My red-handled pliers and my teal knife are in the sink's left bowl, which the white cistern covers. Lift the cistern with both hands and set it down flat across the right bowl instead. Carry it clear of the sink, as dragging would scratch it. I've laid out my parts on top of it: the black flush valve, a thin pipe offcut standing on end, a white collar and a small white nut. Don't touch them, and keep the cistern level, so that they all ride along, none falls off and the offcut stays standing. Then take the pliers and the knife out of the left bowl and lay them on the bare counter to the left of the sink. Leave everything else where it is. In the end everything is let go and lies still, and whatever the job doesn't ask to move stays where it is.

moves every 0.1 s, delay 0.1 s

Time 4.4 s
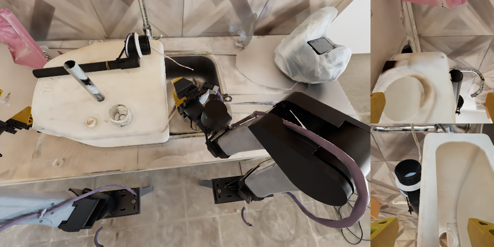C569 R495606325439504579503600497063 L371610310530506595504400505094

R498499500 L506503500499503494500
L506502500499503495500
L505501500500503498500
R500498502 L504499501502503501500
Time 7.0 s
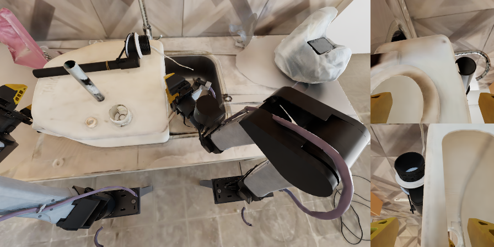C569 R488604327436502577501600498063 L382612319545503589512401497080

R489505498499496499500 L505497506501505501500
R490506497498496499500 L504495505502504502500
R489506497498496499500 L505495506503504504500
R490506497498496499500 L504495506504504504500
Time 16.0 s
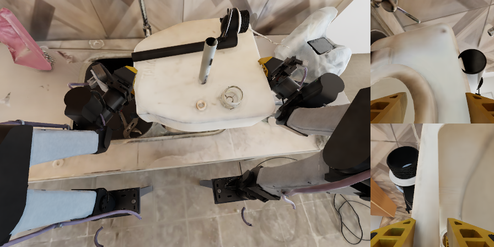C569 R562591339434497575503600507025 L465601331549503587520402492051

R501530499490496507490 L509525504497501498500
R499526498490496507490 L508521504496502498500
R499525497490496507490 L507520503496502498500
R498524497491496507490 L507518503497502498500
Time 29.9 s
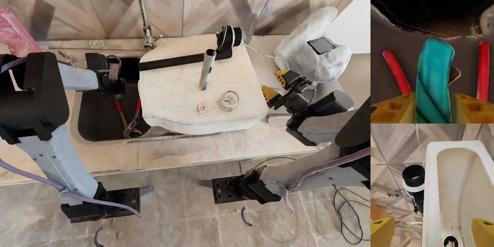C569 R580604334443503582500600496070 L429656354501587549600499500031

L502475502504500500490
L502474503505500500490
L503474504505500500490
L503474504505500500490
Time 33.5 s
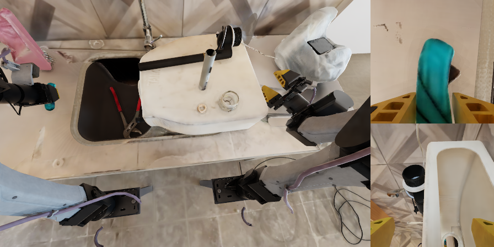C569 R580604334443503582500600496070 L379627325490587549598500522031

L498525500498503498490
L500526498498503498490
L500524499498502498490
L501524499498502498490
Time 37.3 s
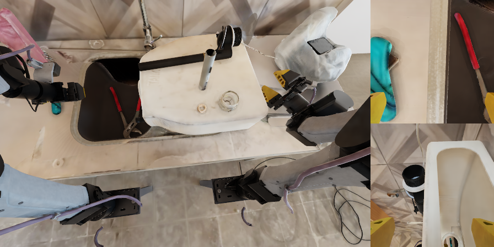C569 R580604334443503582500600496070 L397627325497591542599496514093

L526483500500496503500
L526485501500495503500
L529488501500496503500
L537490501499496503500
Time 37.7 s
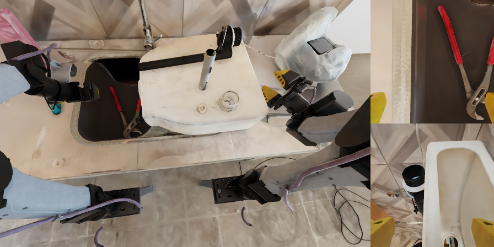C569 R580604334443503582500600496070 L409628326498593538599496514093

L526488501500496503500
L523493500501495503500
L523499500501495504500
L530505501500496503500
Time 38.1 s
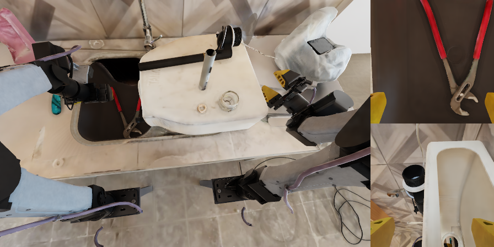C569 R580604334443503582500600496070 L421631325499594533599497513093

L521500503501496503500
L515509503500496503500
L512521502499495503500
L516531499497496502500
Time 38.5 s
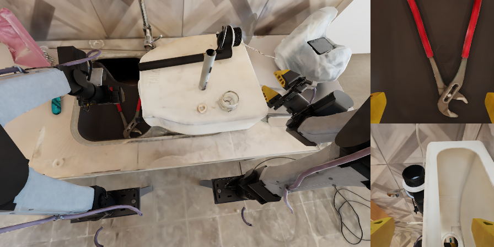C569 R580604334443503582500600496070 L429635326498595532599497513093

L511522497497496502500
L507521499498497502500
L504520502500497503500
L505524501499497502500
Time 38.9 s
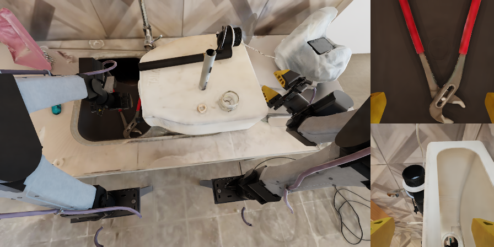C569 R580604334443503582500600496070 L434646326499596528599498514093

L505518498499497502500
L503512501500497502500
L502508502501498503500
L502508503501498503500
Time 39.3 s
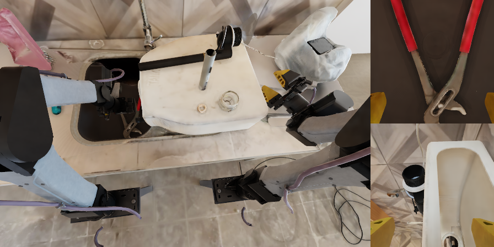C569 R580604334443503582500600496070 L436654325499597525599497514093

L501506502500498503500
L501504502500498503500
L500501504501498503500
L500500505502498503500
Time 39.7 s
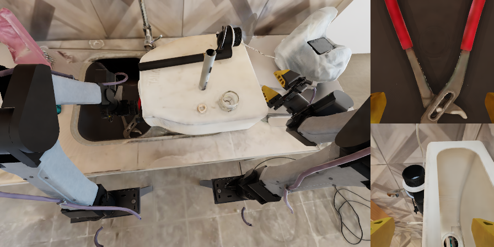C569 R580604334443503582500600496070 L437658324499597523599498514093

L500500505502498503500
L500501505502498503500
L499499504502498502500
L499496504502498502500
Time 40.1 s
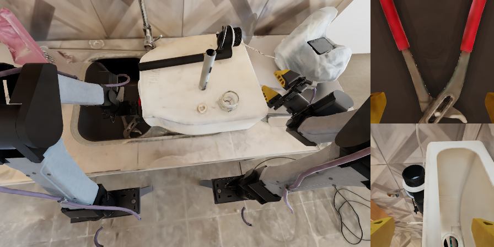C569 R580604334443503582500600496070 L438661324499597523599498515093

L498494504502498503500
L498494504502498503500
L498494504502499503500
L498494504502499503500
L498494504502499502500
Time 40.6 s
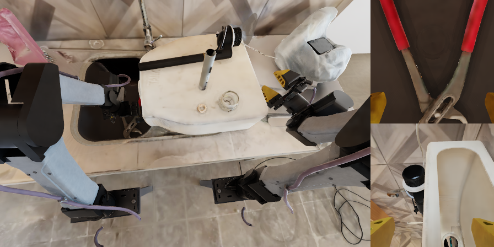C569 R580604334443503582500600496070 L438661324498597523599499515093

L499494504
L499494504
L500494504
L500495504
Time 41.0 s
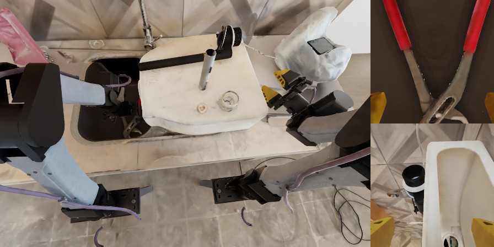C569 R580604334443503582500600496070 L437661324496597523599500516093

L500495504
L500495504
L500495503
L500496503
L500498502
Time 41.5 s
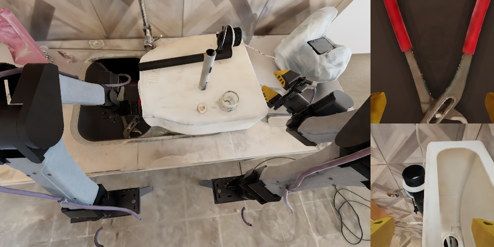C569 R580604334443503582500600496070 L437660324496597524599500516093

hold
hold
L502506500501499500500
L503513499
L505527494500498500500
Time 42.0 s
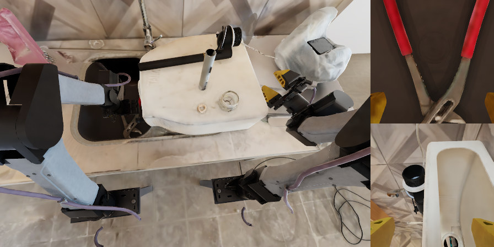C569 R580604334443503582500600496070 L437659327496596527599500516093

L506542486497497500500
L504552481493497500500
L503552478491497500500
L500543482493498500500
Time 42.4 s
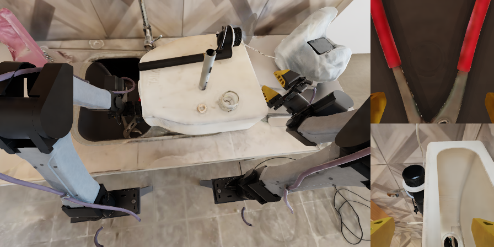C569 R580604334443503582500600496070 L439667328496595531598498517093

L500536485494499501500
L500530484494499501500
L500526485494499501500
L500521486495499500500
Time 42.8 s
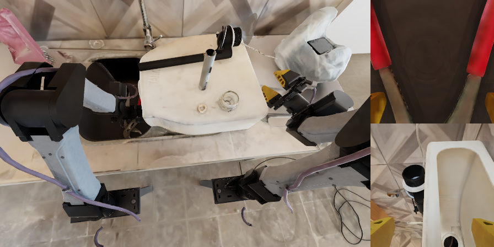C569 R580604334443503582500600496070 L439674328495595531598499519093

L501519486495500499500
L501516486495500499463
L501516486494500499463
L502516485494500499482
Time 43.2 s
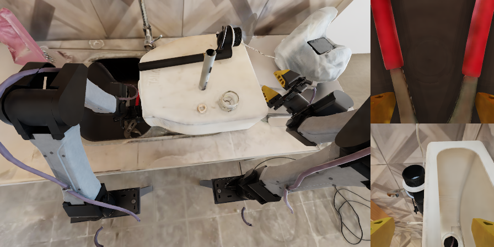C569 R580604334443503582500600496070 L439675328494595531598500519065

L502516485494500499500
L501514486494500500500
L501514487495500500500
L500513491495500500517
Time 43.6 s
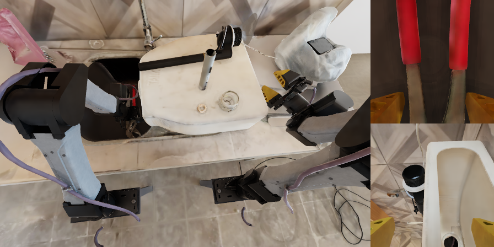C569 R580604334443503582500600496070 L439675328495595531598499519056

L499513494495500500517
L497510507496500500508
L495502525
L494498534
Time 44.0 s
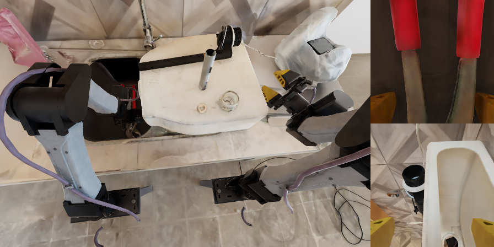C569 R580604334443503582500600496070 L439679326495597525598500519073

L494498531
L494500522
L494500517
L495501511500501500460
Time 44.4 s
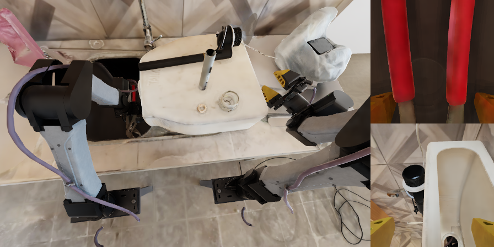C569 R580604334443503582500600496070 L439678334495596526598500519073

L496501507500501500460
L497501505500501500460
L497501504500501500460
L497501504500501500460
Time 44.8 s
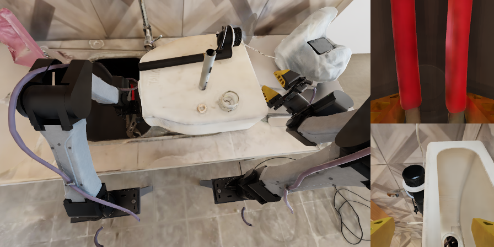C569 R580604334443503582500600496070 L438678335494596526598500520050

L498501504500502500460
L497498505
L497496505
L496488505
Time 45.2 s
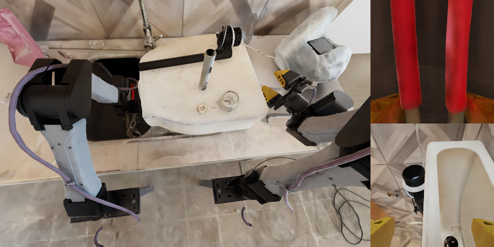C569 R580604334443503582500600496070 L438678336495597526598500519050

L496480506
L494467508
L493454513504500500490
L492441519506499500490
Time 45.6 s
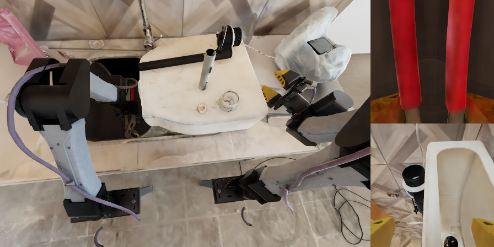C569 R580604334443503582500600496070 L437678332495598519598502518051

L492429530511499500490
L494435538515499501490
L494440541517500501490
L495446536514500501490
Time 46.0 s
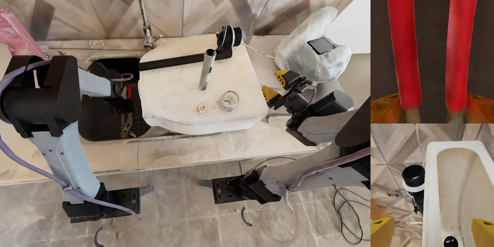C569 R580604334443503582500600496070 L435670331496599515598501518051

L496454527511500501490
L496459526512500501490
L497460528513499501490
L497460528513499501490
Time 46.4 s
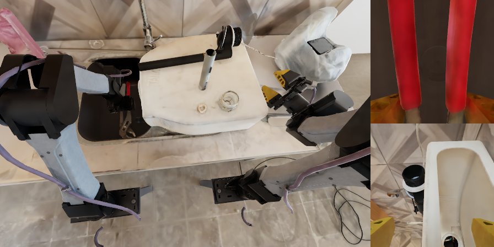C569 R580604334443503582500600496070 L435668332496599514598501518051

L497460528513499501490
L497460528513499501490
L497463527512499501490
L497470521510499501490
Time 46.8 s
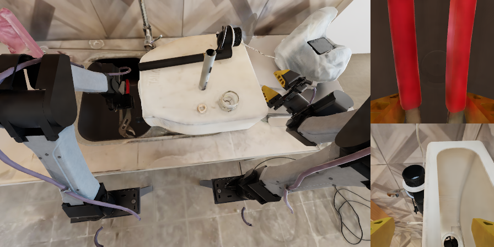C569 R580604334443503582500600496070 L435664335496598519598501518050

L498482512506499500490
L499493504
hold
hold
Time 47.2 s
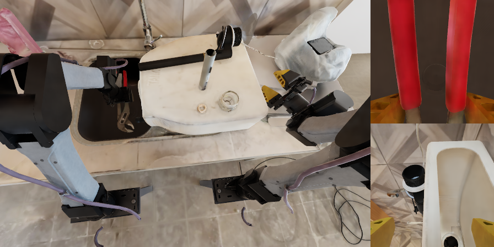C569 R580604334443503582500600496070 L434658339495597525598500518050

hold
L499495499
L497489499
L493471497
L489454497
L485437501503501501490
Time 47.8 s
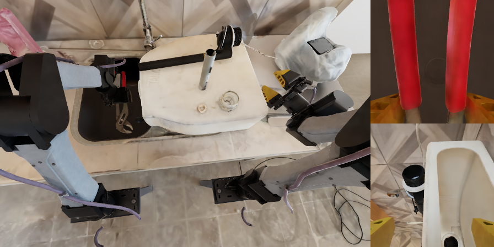C569 R580604334443503582500600496070 L433654336496598522598500520050

L483429505505502501490
L476431501505503501490
L470438495504503501490
L465457489502503501490
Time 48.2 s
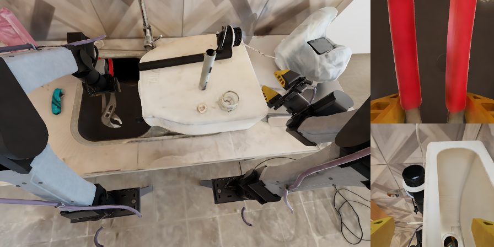C569 R580604334443503582500600496070 L426632336495597524598499522050

L464472487501504501490
L465481487500505500490
L479489491500505500490
L479491492501506500490
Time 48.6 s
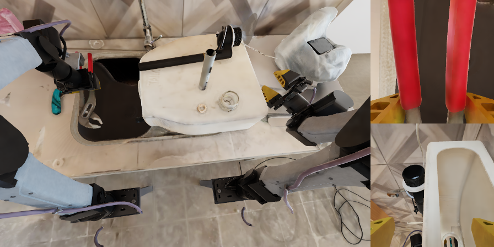C569 R580604334443503582500600496070 L412623330494597524597500524050

L475492490502505500490
L470493487502506499490
L476495489501505500490
L476497488500505500490
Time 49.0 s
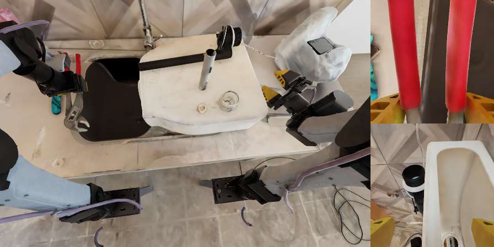C569 R580604334443503582500600496070 L402622327494597525597500524050

L475498487500505499490
L471498486501506499490
L476497491501505499490
L475498491501505500490
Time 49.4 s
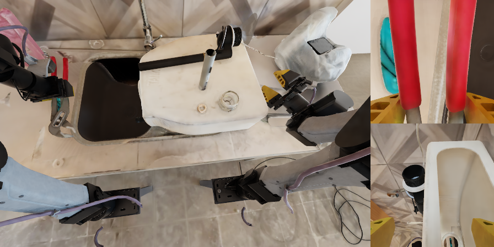C569 R580604334443503582500600496070 L392622321494597525597500524050

L474500491501506499490
L470503489500506498490
L477505492499505498490
L475509492499505498490
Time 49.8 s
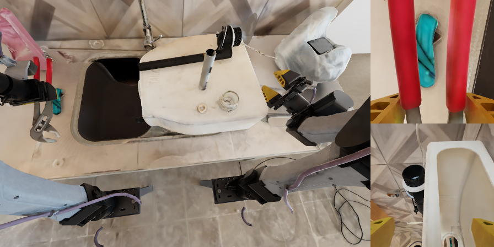C569 R580604334443503582500600496070 L382619317492596527597501524050

L475515490498506496490
L471517488498506495490
L478515491498505496490
L477514491499505496490
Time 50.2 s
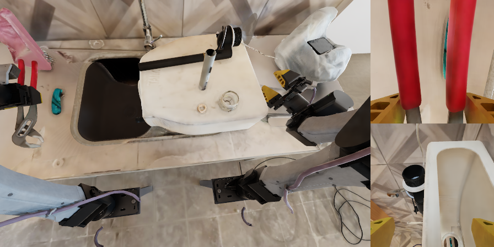C569 R580604334443503582500600496070 L371619312492596527597502524050

L475514491499505496490
L474515493500506496490
L471522490499505496490
L473526489499505495490
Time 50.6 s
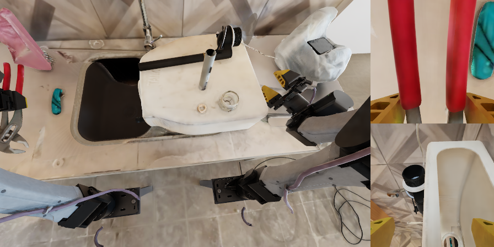C569 R580604334443503582500600496070 L361619308491596527597503524050

L483526494499505495490
L493530498500505494490
L499530503500505495490
L500531506501505495490
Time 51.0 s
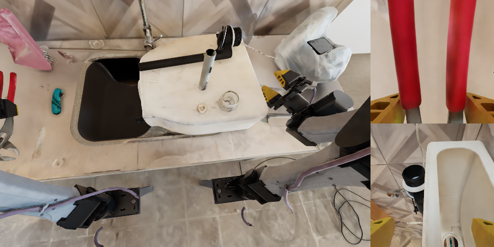C569 R580604334443503582500600496070 L353623304491596525597503523050

L503530504500505494490
L506531502500504493490
L507530501500503494490
L508530501500503494490
